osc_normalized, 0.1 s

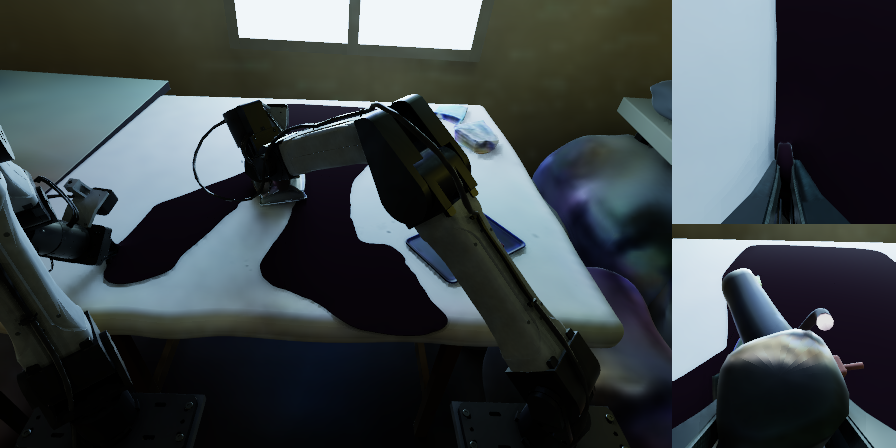R 515 121 114, 91 0 -41, 1 -100 3, 48. L 311 416 19, 62 -13 -78, -18 -98 2, 9. Camera -219 -2 542, 77 0 -64, 2 -100 2

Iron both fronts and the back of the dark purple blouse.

[0.023, -0.083, 0.011, -0.029, -0.006, -0.079, 0.85, -0.001, 0.002, -0.001, 0.004, 0.003, 0.002, 1.00]
